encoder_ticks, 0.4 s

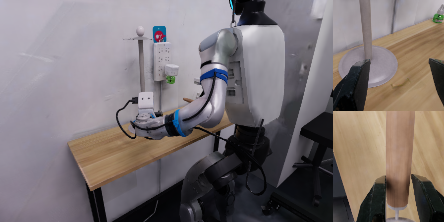R joints -23 -20 20 -18 -35 53 79, 227 -69 101, 10 55 -83, 95 -31 -9, 22. L joints 13 30 20 14 -30 -19 -63, 205 224 136, 74 -65 -16, -65 -76 7, 55. Camera -348 575 432, 73 -55 -40, -60 -80 0
1781,1815,2271,1839,1646,2652,2952,22,2199,2388,2270,2207,1704,1837,1326,55

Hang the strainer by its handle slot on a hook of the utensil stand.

1866,1852,2069,1824,1943,2433,2993,0,2223,2413,2216,1983,1586,1921,1247,55
